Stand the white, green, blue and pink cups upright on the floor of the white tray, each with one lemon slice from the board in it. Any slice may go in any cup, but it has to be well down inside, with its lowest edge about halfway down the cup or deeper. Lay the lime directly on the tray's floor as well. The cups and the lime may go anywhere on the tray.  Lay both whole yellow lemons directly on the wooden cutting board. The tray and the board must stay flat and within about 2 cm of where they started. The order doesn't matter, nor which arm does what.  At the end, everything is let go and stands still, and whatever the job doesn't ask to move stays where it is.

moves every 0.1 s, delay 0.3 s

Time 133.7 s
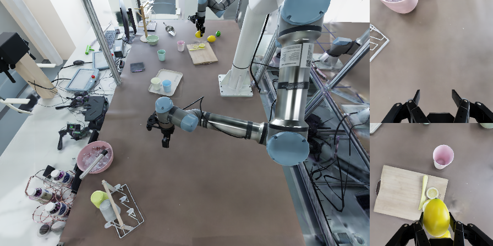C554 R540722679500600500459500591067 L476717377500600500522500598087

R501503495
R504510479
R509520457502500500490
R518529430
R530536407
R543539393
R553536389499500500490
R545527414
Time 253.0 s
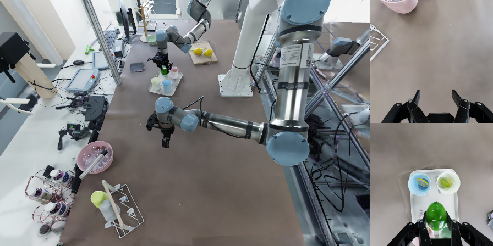C554 R461727543500600500407500537052 L476717377500600500522500598087

hold
R500503500
R500506500
R500510500
R500515501
R500518501
R500521501
R500523501
R500524501
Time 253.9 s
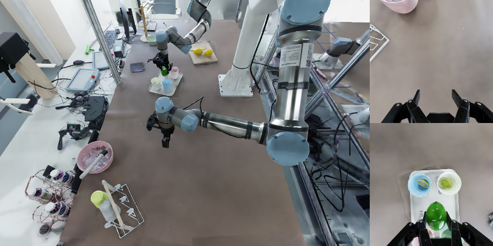C554 R461729543500600500407500537052 L476717377500600500522500598087

R500525501
R500525501
R500525501
R500525500
R500525500
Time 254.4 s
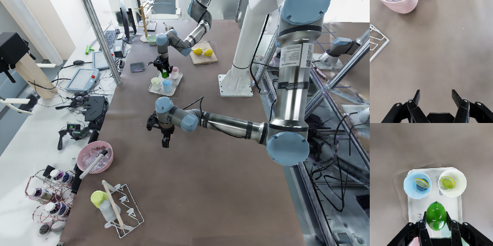C554 R461735543500600500407500537052 L476717377500600500522500598087

R500525500
R500522500
R500520501
R500516501
R500513501
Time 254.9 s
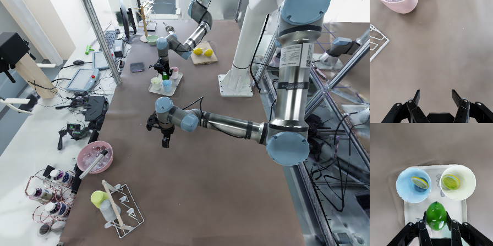C554 R461742543500600500407500537052 L476717377500600500522500598087

R500510500
R500507500
R500505500500500500536
R500503500500500500536
R500501501500500500536
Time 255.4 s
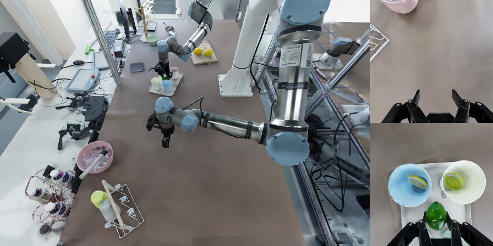C554 R461747543500600500407500537052 L476717377500600500522500598087

R500500501500500500536
R500491501500500500534
R500482501500500500518
R500466501
R499452503
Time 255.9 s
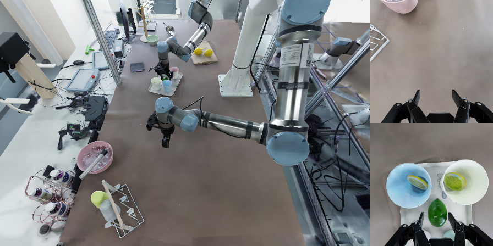C554 R461748543500600500407500537078 L476717377500600500522500598087

R498434504
R499421504
R499416504
R499414504
R500424504
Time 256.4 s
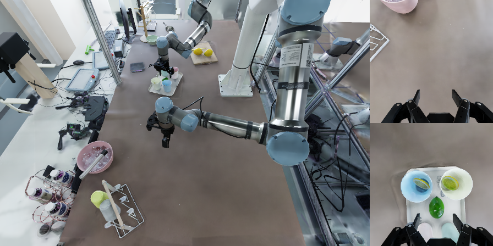C554 R461736542500600500407500537088 L476717377500600500522500598087

R499432502
R499447501
R499461501
R499475501
R499485501
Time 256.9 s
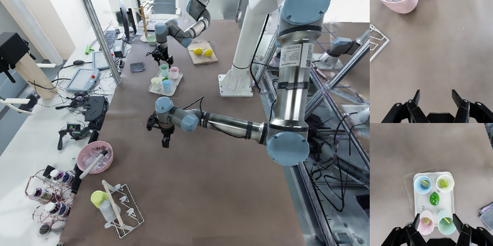C554 R461713543500600500407500537088 L476717377500600500522500598087

R499491501
R499495501
R499497501
hold
hold
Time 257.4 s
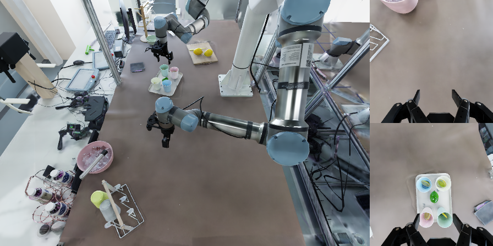C554 R461706543500600500407500537088 L476717377500600500522500598087

hold
hold
hold
hold
hold
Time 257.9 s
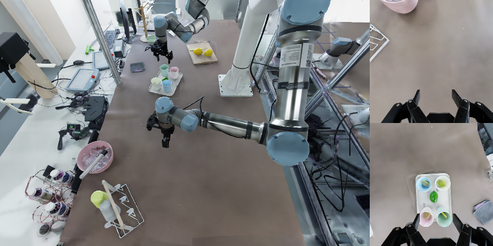C554 R461705543500600500407500537088 L476717377500600500522500598087

hold
hold
hold
hold
hold
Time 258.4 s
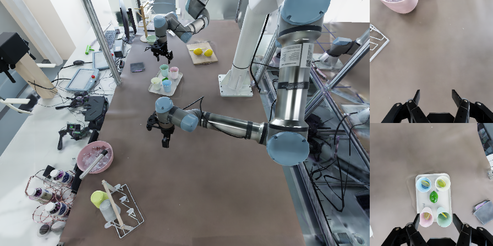C554 R461705543500600500407500537088 L476717377500600500522500598087

hold
hold
hold
hold
hold
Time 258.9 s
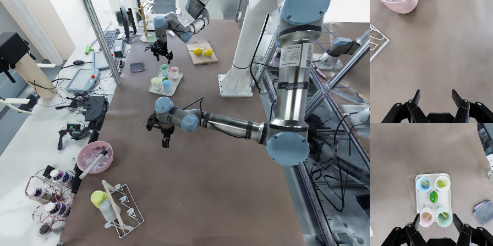C554 R461705543500600500407500537088 L476717377500600500522500598087

done
